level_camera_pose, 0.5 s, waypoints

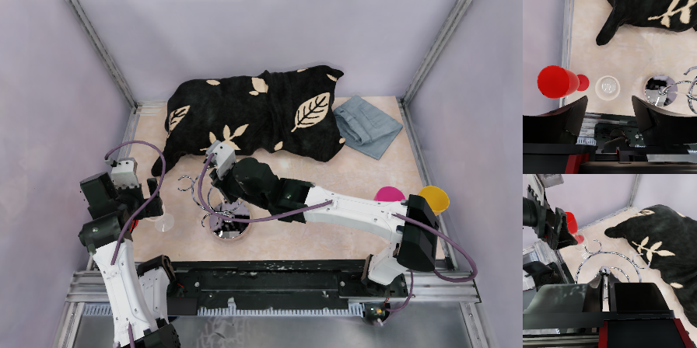R -144 676 368, -79 33 52, 55 0 84, 6. L -359 750 346, -7 68 73, 100 0 9, 89. Camera 959, -3 87 50, 100 3 0
R464669342421533552555500584006 L410688336493568573600500509089

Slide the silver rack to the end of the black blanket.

R516660355431526567570501572000
